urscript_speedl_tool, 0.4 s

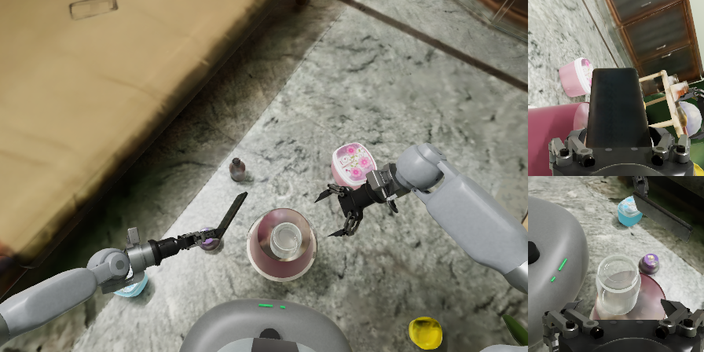R 154 924 247, -61 77 -18, -28 0 96, 96. L -129 993 232, 87 31 39, 40 -90 -16, 79. Camera 1391, 0 93 37, 100 0 0

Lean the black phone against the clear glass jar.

speedl(in_tool([0.002, 0.000, 0.000, 0.00, 0.01, 0.00]), a=5) # right
rq_move(0) # right
speedl(in_tool([-0.055, 0.008, 0.109, -0.26, -0.11, -0.09]), a=5) # left
rq_move(156) # left
